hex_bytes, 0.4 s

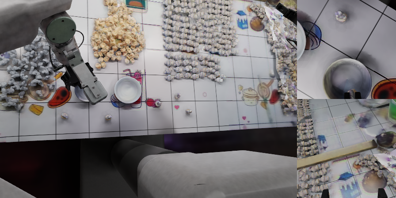R 658 471 406, 18 56 81, 98 1 -22, 70. L -16 641 139, 22 93 -30, -81 1 -58, 7. Camera 699, 29 94 15, 95 -30 0

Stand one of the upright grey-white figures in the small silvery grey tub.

8008008008008008000007B58038AE7FE7FD800F5B
